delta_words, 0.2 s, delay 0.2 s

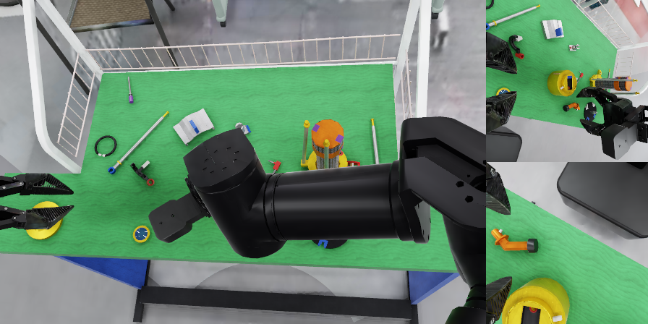R -114 813 236, 2 100 1, -44 0 90, 78. L -407 683 248, 75 64 19, 25 0 -97, 26. Camera 874, -15 91 39, 99 16 0

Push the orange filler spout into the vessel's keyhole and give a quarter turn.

R left 1 down 17 near 1 tipaway 0 close 52 L right 0 close 1
